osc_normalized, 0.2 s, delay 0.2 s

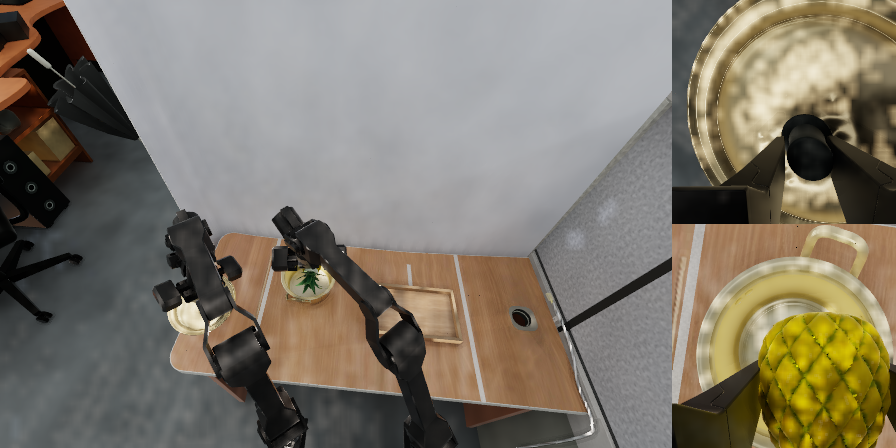R 376 157 145, 37 5 -93, 15 -99 0, 50. L 237 409 159, -16 25 -96, 71 -64 -28, 18. Camera -62 63 880, 62 4 -78, 10 -99 3

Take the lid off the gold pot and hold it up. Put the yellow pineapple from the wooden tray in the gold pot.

[0.006, -0.009, -0.003, 0.003, -0.002, -0.003, 0.81, 0.000, 0.000, 0.002, 0.000, 0.000, 0.000, 1.00]
